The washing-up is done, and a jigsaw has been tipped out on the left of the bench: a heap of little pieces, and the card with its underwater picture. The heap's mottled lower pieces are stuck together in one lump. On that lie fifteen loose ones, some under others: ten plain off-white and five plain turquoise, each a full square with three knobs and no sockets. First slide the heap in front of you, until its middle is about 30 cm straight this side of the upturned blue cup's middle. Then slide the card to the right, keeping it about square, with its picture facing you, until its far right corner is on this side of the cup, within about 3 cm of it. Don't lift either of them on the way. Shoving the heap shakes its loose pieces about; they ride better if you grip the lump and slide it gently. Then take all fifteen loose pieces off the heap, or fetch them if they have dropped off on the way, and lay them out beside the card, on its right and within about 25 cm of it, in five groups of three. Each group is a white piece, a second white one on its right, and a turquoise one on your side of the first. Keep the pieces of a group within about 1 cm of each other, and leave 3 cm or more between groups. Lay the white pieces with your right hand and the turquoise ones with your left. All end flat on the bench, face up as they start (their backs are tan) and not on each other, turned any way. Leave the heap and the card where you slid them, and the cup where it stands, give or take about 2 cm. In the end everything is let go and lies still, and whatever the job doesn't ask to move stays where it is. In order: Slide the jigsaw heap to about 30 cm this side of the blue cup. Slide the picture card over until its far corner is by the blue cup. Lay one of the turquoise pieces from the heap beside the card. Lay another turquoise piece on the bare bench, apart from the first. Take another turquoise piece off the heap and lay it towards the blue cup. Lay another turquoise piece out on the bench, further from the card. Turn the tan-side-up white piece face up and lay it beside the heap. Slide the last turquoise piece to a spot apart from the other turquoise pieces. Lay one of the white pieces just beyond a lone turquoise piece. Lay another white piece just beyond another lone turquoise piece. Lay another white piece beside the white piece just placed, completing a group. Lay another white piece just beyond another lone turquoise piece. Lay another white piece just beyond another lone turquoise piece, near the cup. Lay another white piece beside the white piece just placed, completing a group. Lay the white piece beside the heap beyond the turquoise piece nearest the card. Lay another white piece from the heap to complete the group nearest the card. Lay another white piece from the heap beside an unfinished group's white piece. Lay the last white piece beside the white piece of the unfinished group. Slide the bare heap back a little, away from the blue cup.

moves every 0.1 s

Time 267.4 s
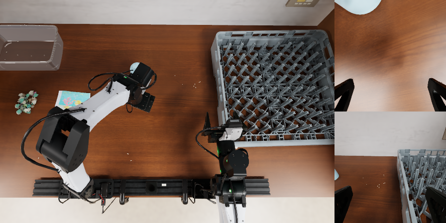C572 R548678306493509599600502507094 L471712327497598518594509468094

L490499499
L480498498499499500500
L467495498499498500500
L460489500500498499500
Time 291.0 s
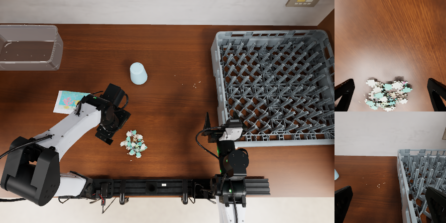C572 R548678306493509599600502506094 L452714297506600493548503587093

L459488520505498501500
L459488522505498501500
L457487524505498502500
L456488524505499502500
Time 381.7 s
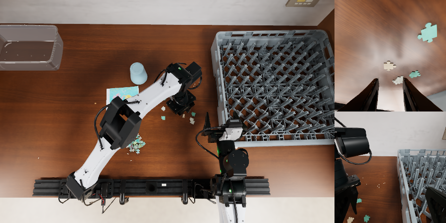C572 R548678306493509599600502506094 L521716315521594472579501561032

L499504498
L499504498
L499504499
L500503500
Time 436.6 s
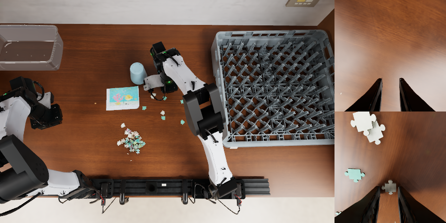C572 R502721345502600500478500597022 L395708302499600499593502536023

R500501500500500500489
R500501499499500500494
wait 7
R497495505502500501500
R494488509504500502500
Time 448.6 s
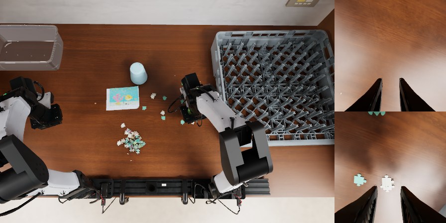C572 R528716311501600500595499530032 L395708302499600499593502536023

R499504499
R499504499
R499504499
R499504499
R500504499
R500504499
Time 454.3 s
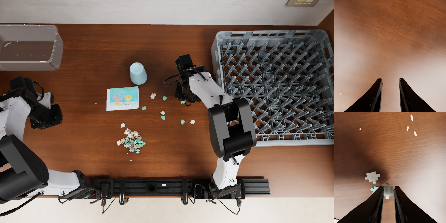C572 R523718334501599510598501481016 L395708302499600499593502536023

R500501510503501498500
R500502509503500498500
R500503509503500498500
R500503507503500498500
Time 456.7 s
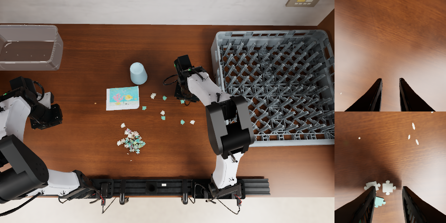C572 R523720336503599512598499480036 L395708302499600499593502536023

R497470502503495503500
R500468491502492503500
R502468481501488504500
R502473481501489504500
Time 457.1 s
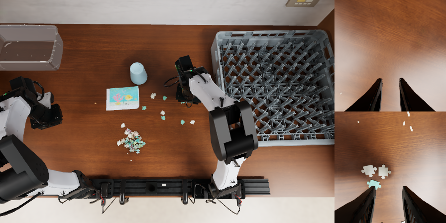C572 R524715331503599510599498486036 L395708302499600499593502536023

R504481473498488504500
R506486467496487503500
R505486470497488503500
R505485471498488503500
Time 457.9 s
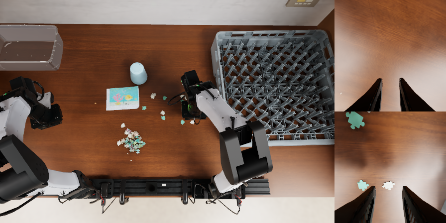C572 R528714312502600500600498504036 L395708302499600499593502536023

R499497489499492503500
R499500489499493503500
R498497493500494503500
R497497497502496503500
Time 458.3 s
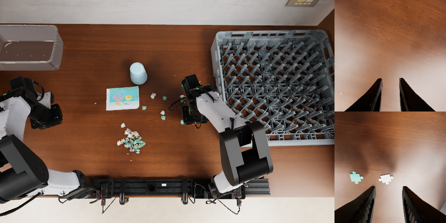C572 R529716308503600496600497508036 L395708302499600499593502536023

R496497501503497504500
R496499501502497504500
R496497501502497504500
R496498501502497503500
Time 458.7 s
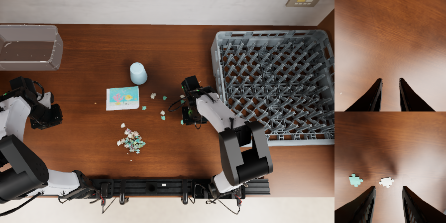C572 R529718308502600498600498509036 L395708302499600499593502536023

R496500501501498503500
R497499500501498503500
R497498500501498503500
R497497499500498503500
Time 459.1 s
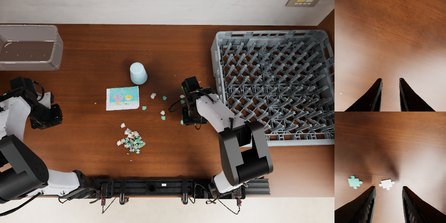C572 R529718308502600498600498509036 L395708302499600499593502536023

R497496500500498503500
R497496500500498503500
R497496500501498503500
R497496501
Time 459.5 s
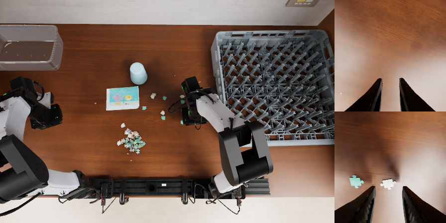C572 R529719308501600498599499510036 L395708302499600499593502536023

R498496501
R499496501
R500496502
R500497501
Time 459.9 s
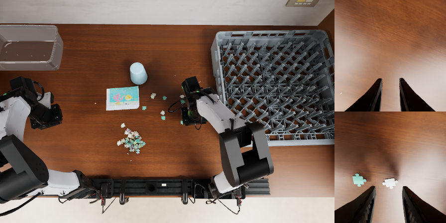C572 R528718308500600498599501511036 L395708302499600499593502536023

hold
hold
hold
hold
R500503500500500499494
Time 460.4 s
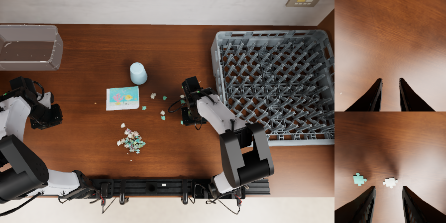C572 R528718308499600499599501511036 L395708302499600499593502536023

R500506500500500499494
R501506500
R502508499
R502509499
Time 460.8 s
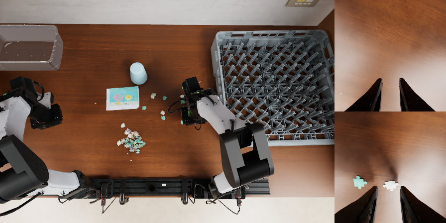C572 R528718309499600500599501511031 L395708302499600499593502536023

R502510498
R502511497
R502510497497501499500
R502510496497501498500
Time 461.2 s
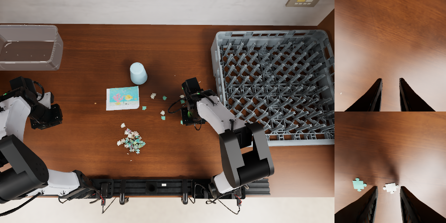C572 R528719309498600502599501511031 L395708302499600499593502536023

R502509497497500498500
R502509496497500498500
R502509497497500498500
R503509497497501498500
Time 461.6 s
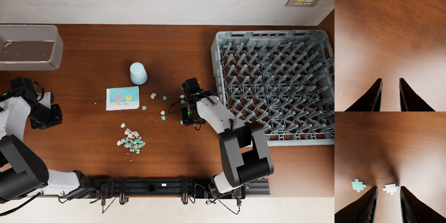C572 R528720309499600501599501511031 L395708302499600499593502536023

R502507497497501499500
R501504498
R501502499
hold
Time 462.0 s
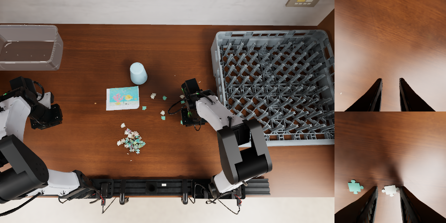C572 R528721308499600499599501511031 L395708302499600499593502536023

hold
hold
R500500500500500500487
R500500500500500500487
R499500500500500500494
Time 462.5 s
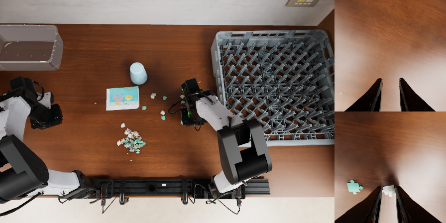C572 R528721308500600499599500511020 L395708302499600499593502536023

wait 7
R498494506502500501500
R496488512505500502500
R495476512505500502500
R495465511505500502500
R491463514506500502500
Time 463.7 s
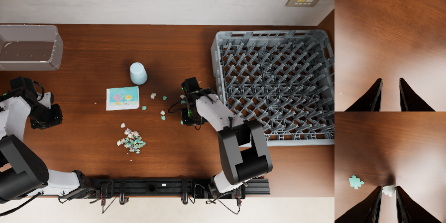C572 R528718308500600497599500511020 L395708302499600499593502536023

R487466517507500503500
R480474517506499503500
R475480515504498502500
R473486514503498502500
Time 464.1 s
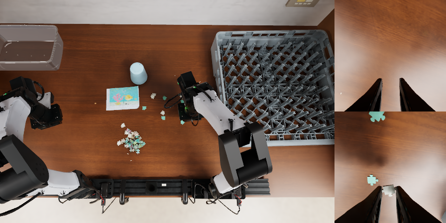C572 R523713312499600500599501513020 L395708302499600499593502536023

R474494512501499501500
R480501509500499500500
R484504508
R490505508
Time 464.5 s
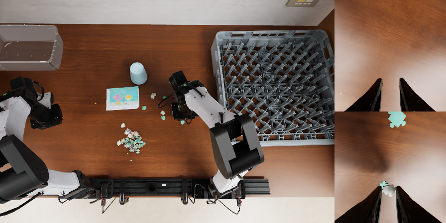C572 R519716312500600497599500514020 L395708302499600499593502536023

R493504508
R494503507
R496504504
R497505501
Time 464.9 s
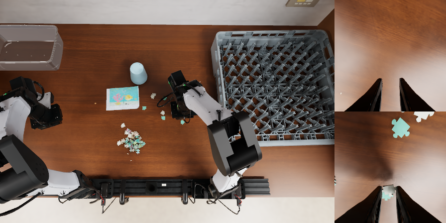C572 R518718315499600499599501513020 L395708302499600499593502536023

R498505499
R499505498
R499505498
R499504498
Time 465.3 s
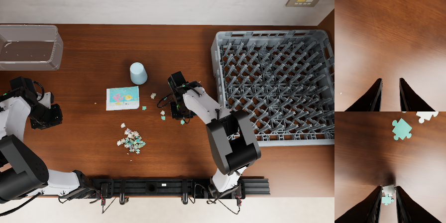C572 R518719315499600500599501513020 L395708302499600499593502536023

R499504498
R498502499
R498501499
R498500499
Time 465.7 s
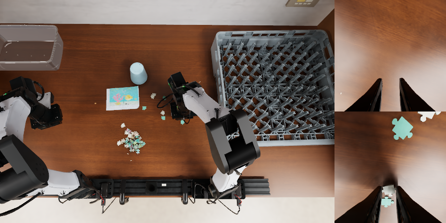C572 R518720314499600499599501513020 L395708302499600499593502536023

R498499499
R498499499
hold
hold
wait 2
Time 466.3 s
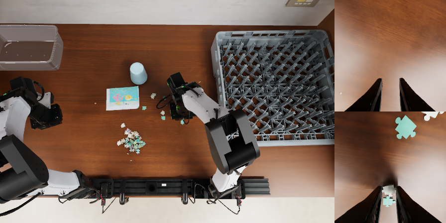C572 R517721314499600499599501514020 L395708302499600499593502536023

R500498501500500500513
R499496503501500501513
R497487507503500502507
R495477511505500503500
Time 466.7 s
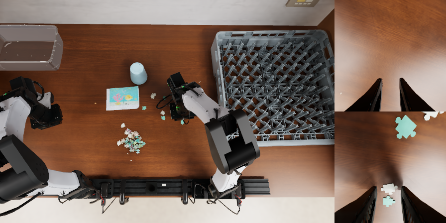C572 R517721314499600499599501514033 L395708302499600499593502536023

R492474513505503503500
R487471517505506503500
R475472525505510503500
R465476530504514502500
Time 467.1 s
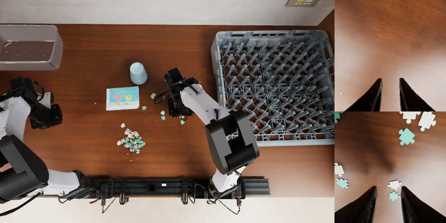C572 R515716316499600500600501510033 L395708302499600499593502536023

R470485525503512502500
R472493522501514501500
R470493522500515500500
R471492523501513501500
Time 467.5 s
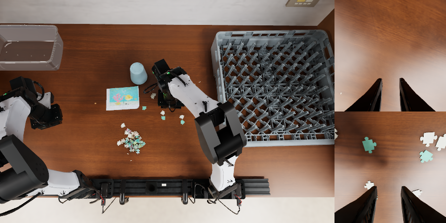C572 R505713324499600501600502498033 L395708302499600499593502536023

R469492523501514501500
R468492524500516501500
R471493523501514501500
R470494522501514501500
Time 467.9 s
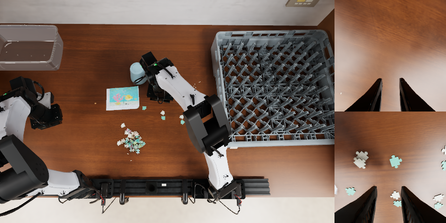C572 R494712331499600500599501484033 L395708302499600499593502536023

R472494521500514501500
R471495522501513502500
R480496515501510502500
R484500512501508501500
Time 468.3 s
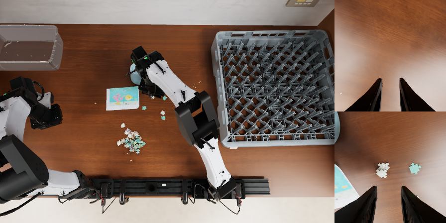C572 R487712336499600500596501473033 L395708302499600499593502536023

R487503511500508501500
R487505510500507501500
R493506505500505501500
R496505502
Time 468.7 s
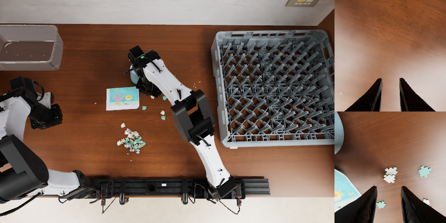C572 R485714338499600499594501467033 L395708302499600499593502536023

R499504500
R501506498
R502506496
R502504497
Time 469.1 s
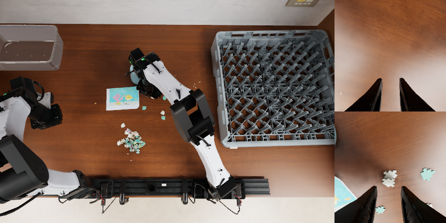C572 R485718337499600499594501466033 L395708302499600499593502536023

hold
R500496500
R499493502
R499492502
R499492502
R499492502
R499493502
R499493502
R499493502
R499493502
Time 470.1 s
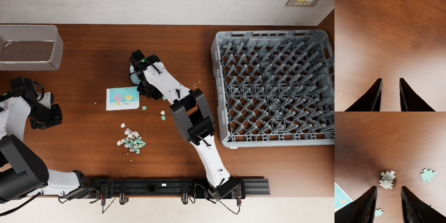C572 R486719336499600498594500466033 L395708302499600499593502536023

R499494502
R500496501
R500498501
hold
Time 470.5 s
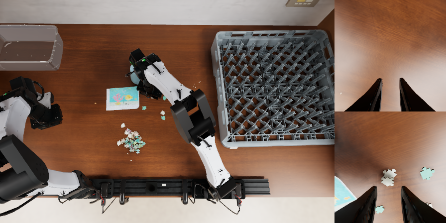C572 R485717337498600499594501466033 L395708302499600499593502536023

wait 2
R499501500
R498502501
R498504501
R498505501
R498505501
R499505500
R499505499
R499505500
R500505499
R500505499
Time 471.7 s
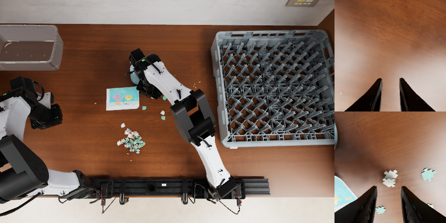C572 R485717337498600500594502466033 L395708302499600499593502536023

R500505499
R500505499
R500505499
R500504499
R500504499
R500504499
R500504499
R500504499
R500503499
R500502500
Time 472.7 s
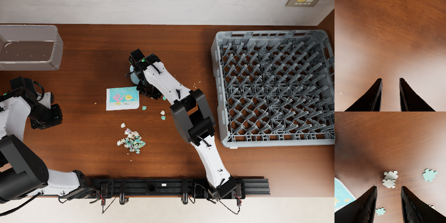C572 R485718337498600500594502466033 L395708302499600499593502536023

hold
hold
hold
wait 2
R500502501500500500493
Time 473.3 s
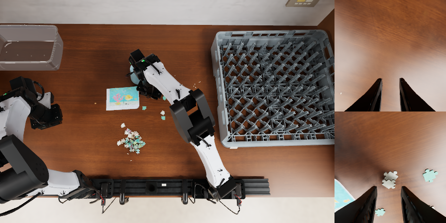C572 R485718337498600499594501466031 L395708302499600499593502536023

R500505500500500500493
R500506500
R500507500
R502507498
